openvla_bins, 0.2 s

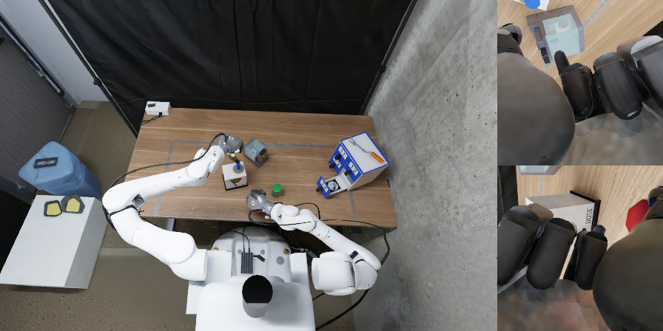R 55 165 1280, 28 -19 94, 86 48 -16, 59, tips -65 -131 229, -61 -202 229, -27 -140 130, -8 -146 122, 9 -152 116. L -50 -42 1228, -1 48 88, 11 -87 48, 42, tips -63 146 219, -63 199 219, -28 152 127, -8 157 118, 9 162 111. Camera 1314, 1 -47 -88

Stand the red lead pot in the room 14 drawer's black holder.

121 129 128 127 122 126 164 128 128 128 128 128 128 128 128 128 128 128 128 128 128 128 128 128 128 128 128 128 116 128 128 128 128 128 128 128 128 128 128 128 128 128 128 128
